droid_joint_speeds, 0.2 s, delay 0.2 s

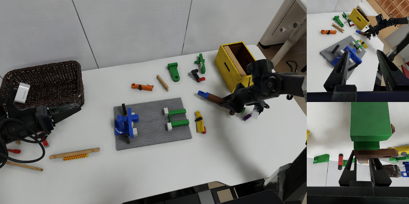R joints -7 112 -59 22 27 130, 347 -303 36, 35 40 -84, -73 68 2, 20. L joints 5 98 -60 4 -72 -2, 329 199 225, 32 -93 -18, -70 -36 62, 50. Camera 43 44 671, 49 -11 -86, -22 -98 0

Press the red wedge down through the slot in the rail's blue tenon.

[0.04, 0.02, -0.02, 0.00, 0.01, 0.00, 0.91, 0.00, 0.00, 0.00, 0.00, 0.00, 0.00, 0.45]
